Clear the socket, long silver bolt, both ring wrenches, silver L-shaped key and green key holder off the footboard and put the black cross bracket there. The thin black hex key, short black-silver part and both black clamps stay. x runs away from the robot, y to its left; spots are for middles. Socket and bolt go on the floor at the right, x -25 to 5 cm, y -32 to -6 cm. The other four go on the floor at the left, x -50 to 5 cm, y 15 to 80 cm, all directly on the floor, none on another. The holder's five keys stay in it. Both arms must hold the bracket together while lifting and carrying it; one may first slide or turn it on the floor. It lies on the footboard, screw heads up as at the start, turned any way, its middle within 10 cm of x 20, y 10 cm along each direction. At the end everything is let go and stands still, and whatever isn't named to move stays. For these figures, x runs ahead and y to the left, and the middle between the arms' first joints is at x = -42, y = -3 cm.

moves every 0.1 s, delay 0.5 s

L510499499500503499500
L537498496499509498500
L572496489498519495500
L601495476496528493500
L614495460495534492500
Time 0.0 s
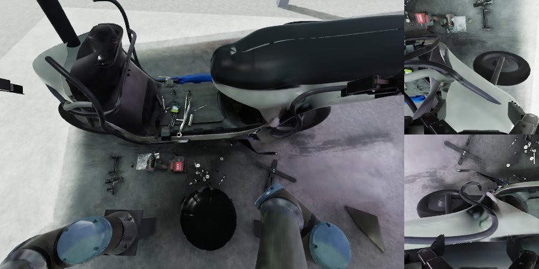C563 R604588325501588547400500503088 L358587330502587548400501502088

L614496444495536492500
L601497434495535492500
L581498432494532493500
L557500440495525494500
L533501459496516496500
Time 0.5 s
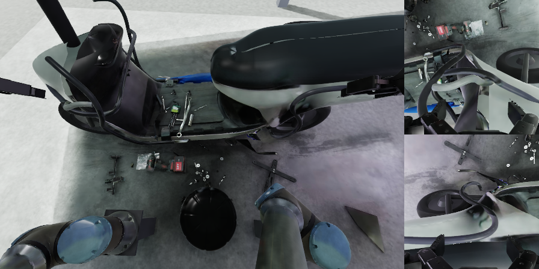C563 R604588325501588547400500503088 L384586325520588543404508527088

L513501481498507498500
L503500496
hold
hold
hold
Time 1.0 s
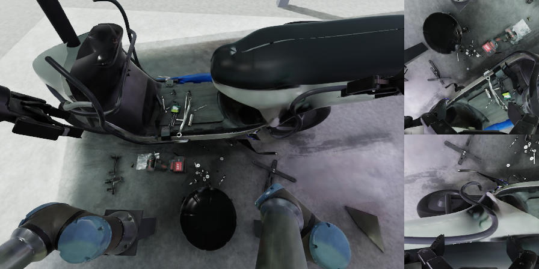C563 R604588325501588547400500503088 L423585297545587519429522567088

L501500504
L505501514501501501500
L510503529501502502500
L516506546500503504500
L522512560500504505500
L530519572500505506500
L536528581501505506500
L543537588500505507500
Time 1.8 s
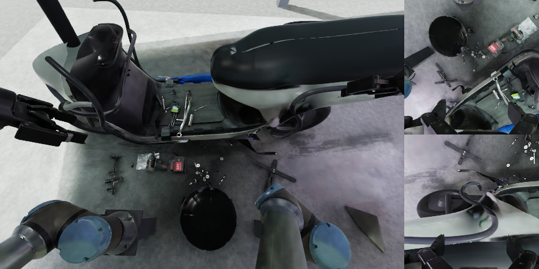C563 R604588325501588547400500503088 L426586298546587516432523570088

L549548590501506507500
L555560590501507507500
L559572586501507507500
L561583581501507508500
L561590572501507508500
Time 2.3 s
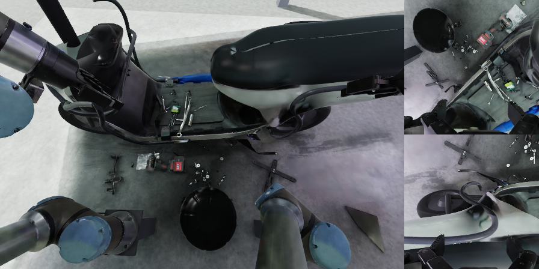C563 R604588325501588547400500503088 L438594328540591514435517574088

L560597564501507508500
L556598553501506507500
L551597542502506507500
L544592531502505506500
L537583523501505505500
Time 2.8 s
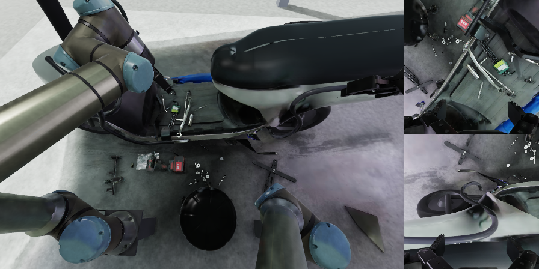C563 R604588325501588547400500503088 L461620364531594511441510580088

L529569515501504504500
L521553510501503503500
L512533505501502502500
L505514502
L501503500
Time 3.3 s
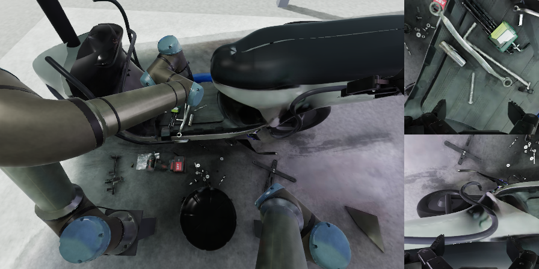C563 R604588325501588547400500503088 L486664387521597511449501586088

hold
hold
hold
L500501500500501500460
L500501499500501500460
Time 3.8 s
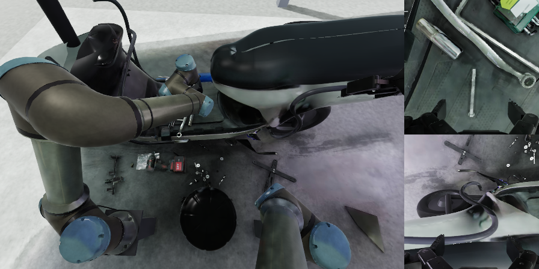C563 R604588325501588547400500503088 L495686392518598511452498588088

L499502498500502500460
L499502497500501500460
L500502497500502500466
L500501498500501500475
L500500499500501500486
L500500499
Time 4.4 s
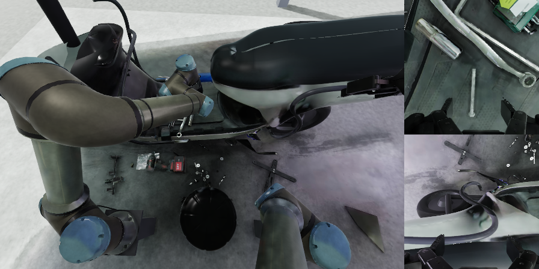C563 R604588325501588547400500503088 L495686392518598511453498588064

L501501499500501500500
L501502498
L501502498
L500503498500501500500
L500503499
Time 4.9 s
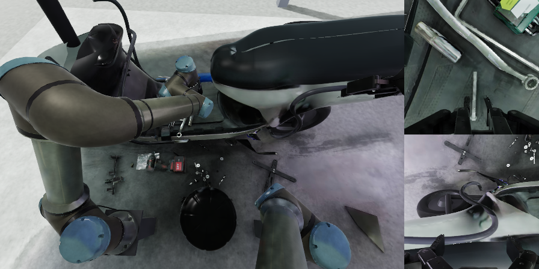C563 R604588325501588547400500503088 L494687391518598511455498589022

L500504499
L500503499
L501502499
hold
L501502499
hold
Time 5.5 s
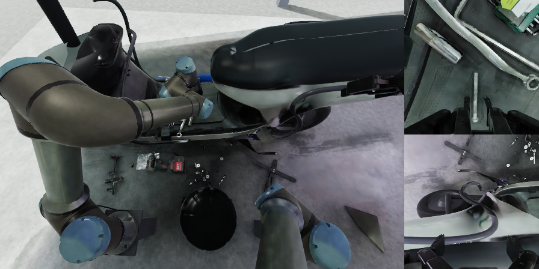C563 R604588325501588547400500503088 L494688390518598511456498590022

L500502500
hold
L500502500
hold
L500502500
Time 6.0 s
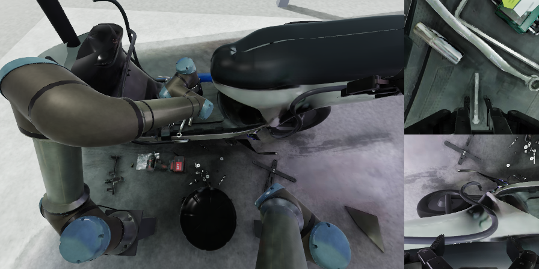C563 R604588325501588547400500503088 L494689390518598511456498590022

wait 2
L500501500
L500502500
hold
L500501500
L500501500
L500502500
hold
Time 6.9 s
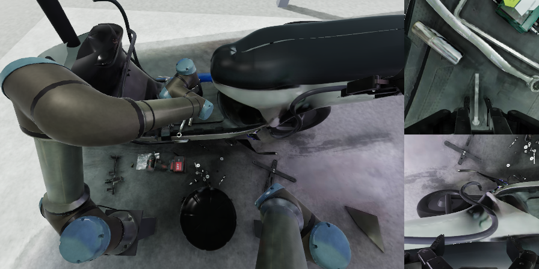C563 R604588325501588547400500503088 L495690390518598511456498590022

L501501500
L501501500
hold
L500501501
hold
hold
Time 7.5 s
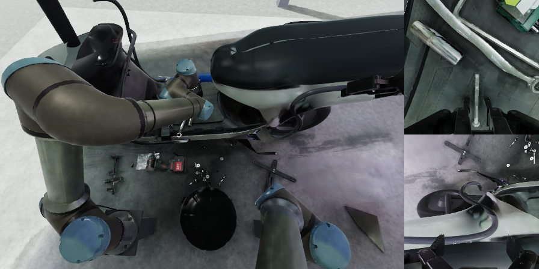C563 R604588325501588547400500503088 L495690390518598511456498590022

L500500501
hold
L501501501
L500500500
hold
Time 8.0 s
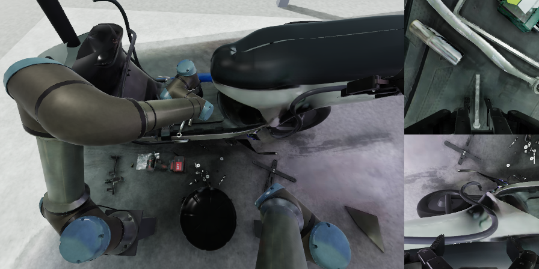C563 R604588325501588547400500503088 L495691390518598511456498590022

hold
L499499499
L499498499
L499498499
L499498500
L500498500
L500498500500500500478
L500498500500500500478
L500498500500500500479
L500498501500500500494
L500498501500500500495
L500499501500500500495
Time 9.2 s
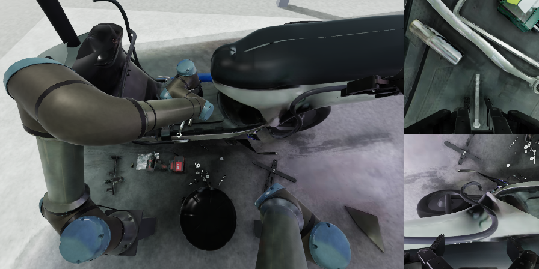C563 R604588325501588547400500503088 L495691390518598511456498590022

L500499500500500500495
hold
hold
hold
hold
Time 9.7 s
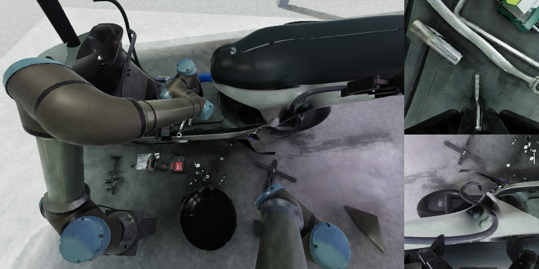C563 R604588325501588547400500503088 L495691390517598510456498590005

L499484499
L498470498
L491457482501499499495
L485457467502498500495
L489461458502497501495
L498466463503497503495
L502482478501498503495
L500493490
hold
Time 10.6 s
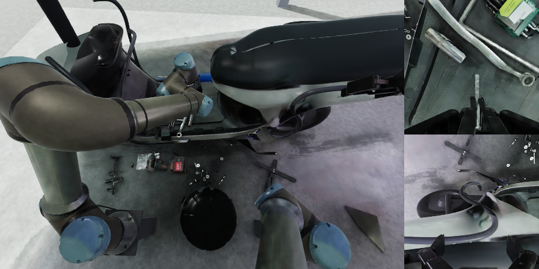C563 R604588325501588547400500503088 L493680387518598511456498590005

hold
hold
hold
L512506485499502499495
L541515446495508498495
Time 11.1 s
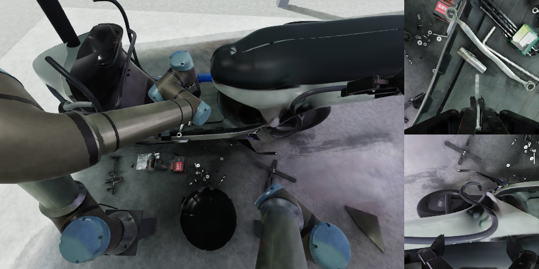C563 R604588325501588547400500503088 L491669375515598514453495588005

L571526395489515497495
L554518417491512498495
L548520406491513498495
L539518404491513499495
L538519397490514500495
L516507451495507500495
L504501487
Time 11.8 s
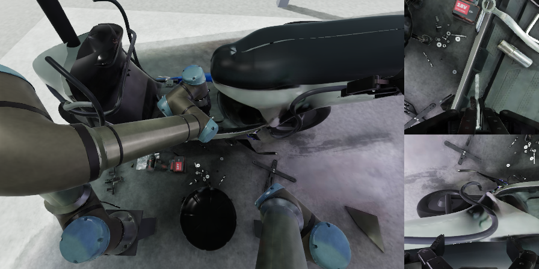C563 R604588325501588547400500503088 L507676353518598504463503593005

hold
hold
hold
hold
hold
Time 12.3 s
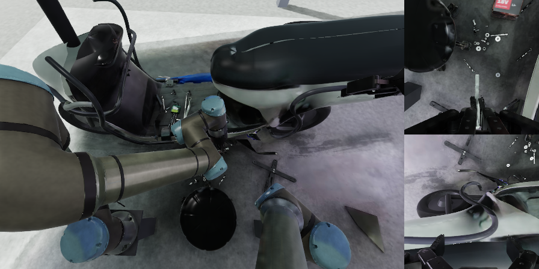C563 R604588325501588547400500503088 L521682319518598490479514597005

hold
L503504501
L513514501
L528531502502500501495
L542549500503500501495
L550565498504501501495
L554579493503501501495
L555591487504501501495
L552601481504501501495
L545606476505501501495
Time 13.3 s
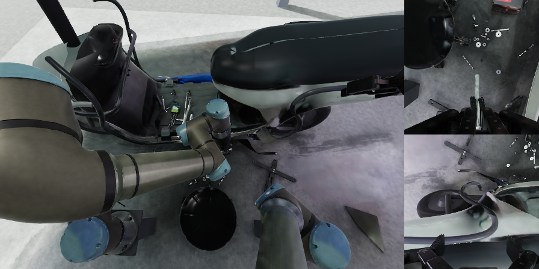C563 R604588325501588547400500503088 L527689320518598491479513597005

L535606473504501501495
L525602471504500500495
L516594471503500500495
L508580474503500500495
L503560479
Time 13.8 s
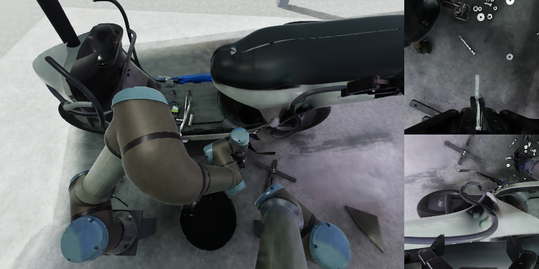C563 R604588325501588547400500503088 L551727315517598497480507598005

L500538487502501500495
L500518494
L500506498
hold
hold
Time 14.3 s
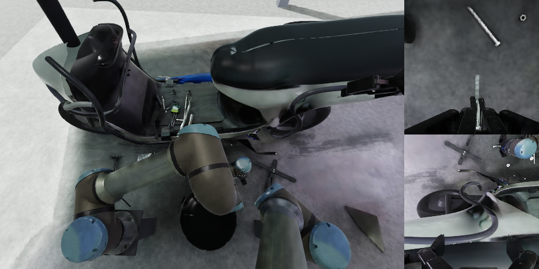C563 R604588325501588547400500503088 L560769303517599502481501598005

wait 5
L500505500
L501510500
L502512501
L503510501
L502507501
L501505500
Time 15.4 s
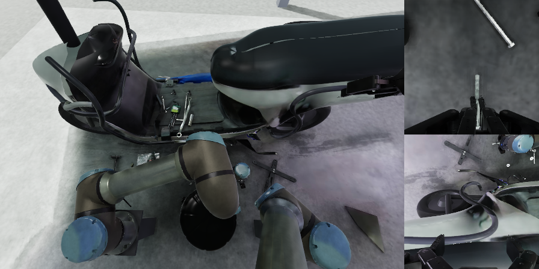C563 R604588325501588547400500503088 L560776301517598503481500598005

L500503500500500500515
L500501500500500500515
L500500500500500500515
hold
hold
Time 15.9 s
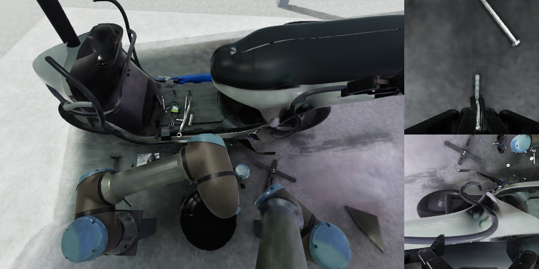C563 R604588325501588547400500503088 L561780301517598503481500598005

hold
hold
hold
hold
hold
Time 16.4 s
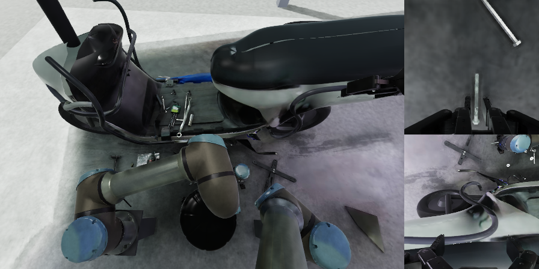C563 R604588325501588547400500503088 L561781301517599503481500598020

hold
L499485501
L499470502
L492451507499497500500
L485444512498495500500
L479439515497493500508
L479440516497493499508
L479440516497493499508
L479440517497493500500
L479440517497494500500
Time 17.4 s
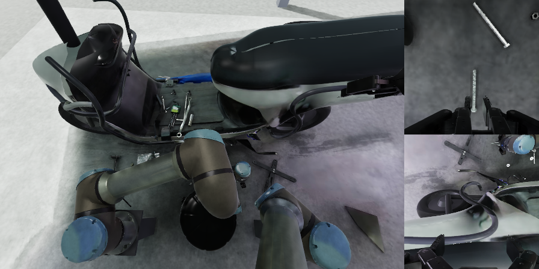C563 R604588325501588547400500503088 L559769302516599503480500598020

L479441517498493500500
L478441516498493500500
L479441516497493500500
L478440517497493500500
L479441517497493499500
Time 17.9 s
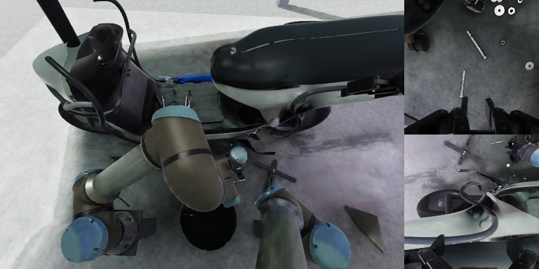C563 R604588325501588547400500503088 L549742309516599500469505595028

L478441517498493500500
L478441517497493500500
L478440517497493500500
L479441517497493499500
L480440518498493499500
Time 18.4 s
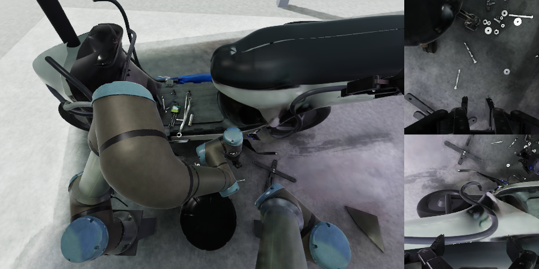C563 R604588325501588547400500503088 L539715316516599498459509591028

L480441518497493500500
L482448516498494500500
L485457513498495500500
L492476507
L498490503
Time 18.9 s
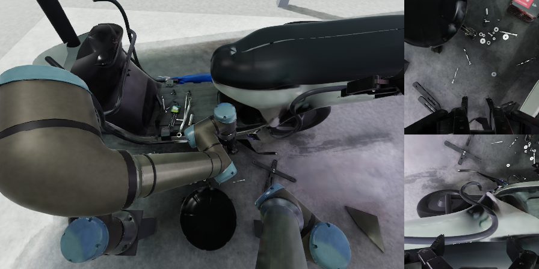C563 R604588325501588547400500503088 L529688324517598496450512585028

L501500500
hold
hold
hold
L486505513500495501500
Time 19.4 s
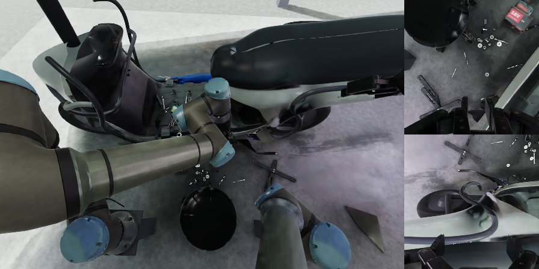C563 R604588325501588547400500503088 L523669329517598494443514581028

L447516542500483505500
L396530573499467509500
L417524555499474507500
L404526550499471508500
L400525542500471508500
L394526541499470508500
L449512517499486504500
L487503504499497501500
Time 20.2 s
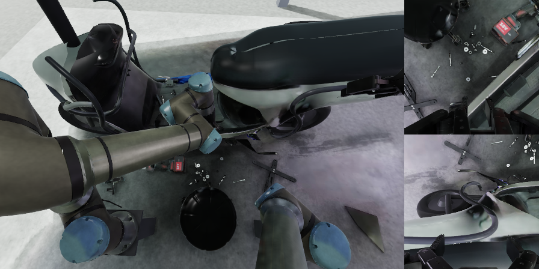C563 R604588325501588547400500503088 L506674342513599497428511569028

hold
hold
hold
L499504500
L500508500500501500500
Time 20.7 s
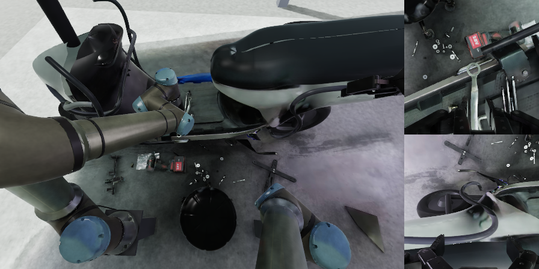C563 R604588325501588547400500503088 L467684360503600499406503535028

L500512500
L500512500
L500512500
L500512499
L500512499
L500511499
L500508499
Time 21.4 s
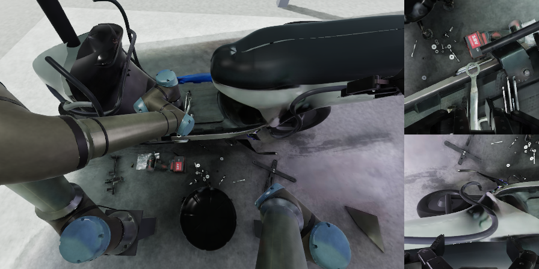C563 R604588325501588547400500503088 L467687360503600499407503536028

L500506499
L500504499
L501503499
L500502499500500500472
L500501499500500500472
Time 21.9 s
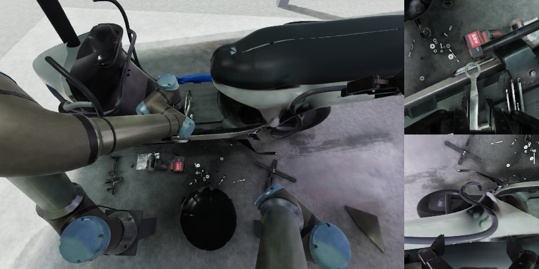C563 R604588325501588547400500503088 L467692360503600499407503536028

L500501499500500500473
L500500500500500500488
L500500500500500500489
L500500500500500500490
hold
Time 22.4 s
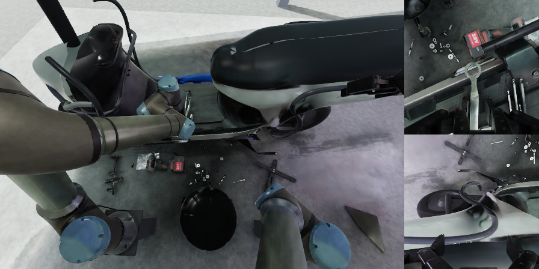C563 R604588325501588547400500503088 L467693360503600499407503536020

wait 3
L499485498
L499470497500501501490
L491458481502508500490
L484459466503514499490
L477461453503518498490
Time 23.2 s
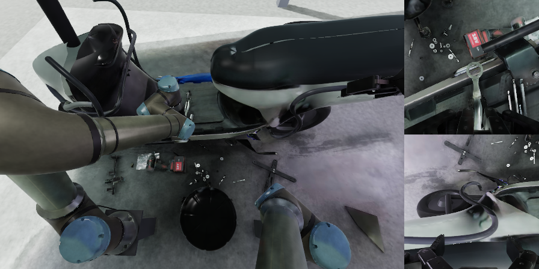C563 R604588325501588547400500503088 L467693360503600499407503536011

L477461453503518498490
L477461452503518498490
L477461452504518498490
L477462452504517498490
L477462452504518497490
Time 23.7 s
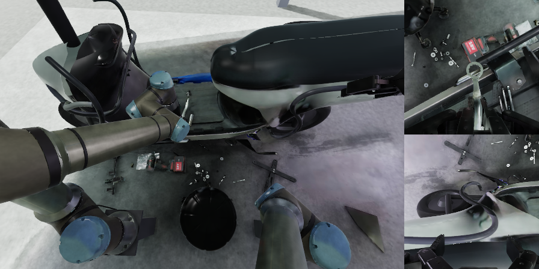C563 R604588325501588547400500503088 L463680352503600500411503546011

L480467459503515497490
L483472465502513498490
L490485480501507499490
L496493491500503500490
hold
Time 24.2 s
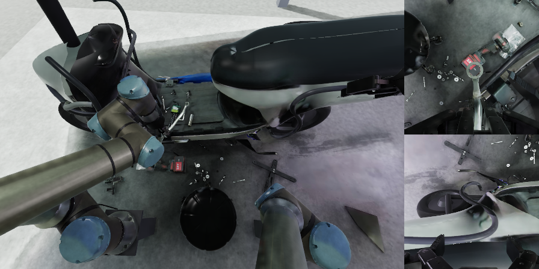C563 R604588325501588547400500503088 L454664332507600504426503567011

hold
hold
hold
L488506499
L456523493499499504490
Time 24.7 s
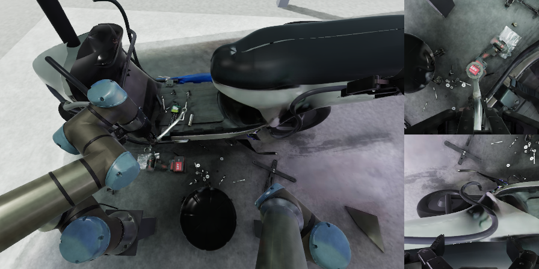C563 R604588325501588547400500503088 L447653319510599505438502578011

L414545480496497509490
L382562460492496513490
L370569436488496513490
L415545451491497508490
L426541440491497506490
L433541429490497505490
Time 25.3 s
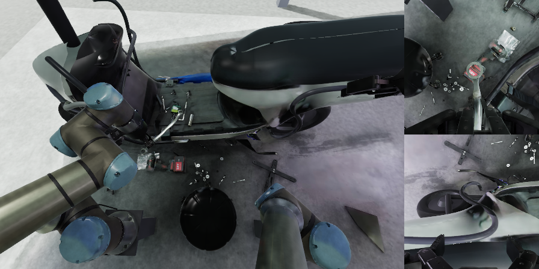C563 R604588325501588547400500503088 L438658317507600504437502578011

L425549409487497505490
L457530438491498502490
L482513470496499500490
L496503492
hold
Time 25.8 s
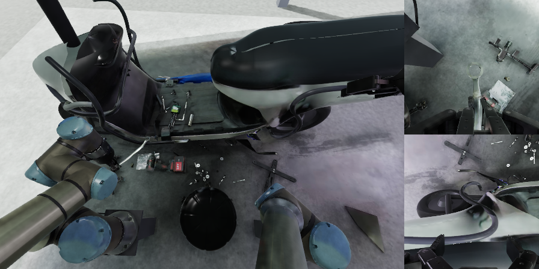C563 R604588325501588547400500503088 L399679298494599492434502575011

hold
hold
hold
hold
L499500502
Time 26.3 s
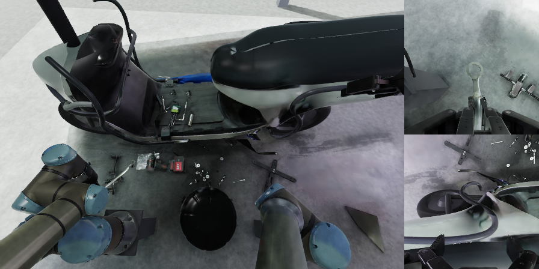C563 R604588325501588547400500503088 L379692273490597479431508572011

L497499506500499500490
L495498514501497500490
L491498521501496500490
L487500528502495500490
L481503534502494499490
L475508538502492499490
L467514541502491499490
L459521541502491499490
L450529540503491500490
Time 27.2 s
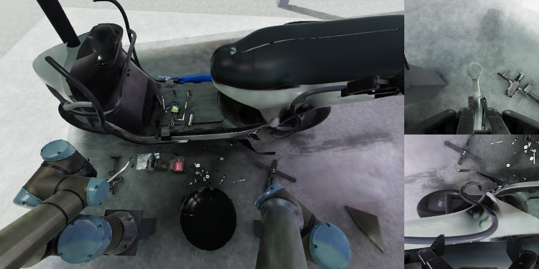C563 R604588325501588547400500503088 L377692277491597480429508570011

L442539536503490500490
L436548529503490500490
L432557519503490500490
L429564509502490500490
L429570498502489501490
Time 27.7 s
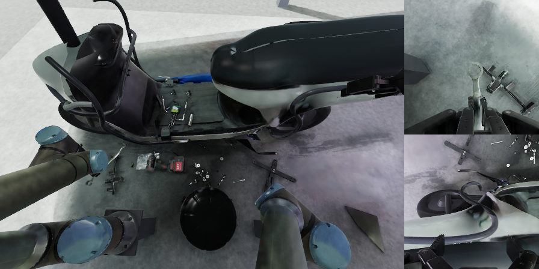C563 R604588325501588547400500503088 L363698296495598482420507560011

L431574488502490501490
L437576477502491501490
L444575469502491501490
L453571465502492501490
L462566463502493501490
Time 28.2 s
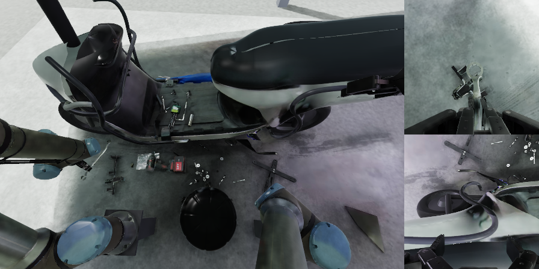C563 R604588325501588547400500503088 L337719306497599486413505549011

L470558464501494501490
L478548467501495501490
L485536474500496501490
L491522484
L496510493
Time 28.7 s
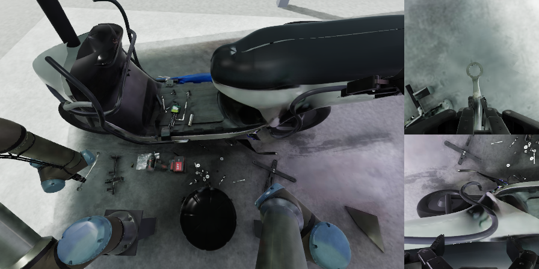C563 R604588325501588547400500503088 L307755294498599489406502534011

L499503498
hold
hold
hold
hold
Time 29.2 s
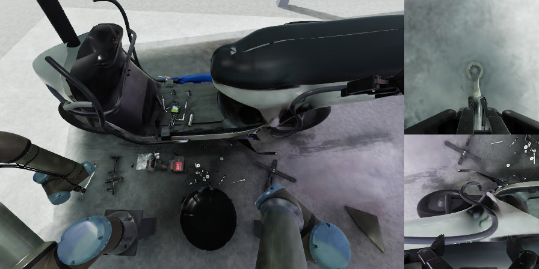C563 R604588325501588547400500503088 L299773283497599490404500528011

L499505499
L499510498
L499512498
L499511499
L499507499
L500506499
L500502499500500500514
L500501500500500500511
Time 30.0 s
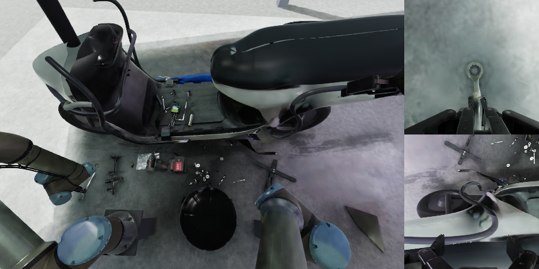C563 R604588325501588547400500503088 L299775282497599490404500528011

L499500501500500500511
hold
hold
hold
hold
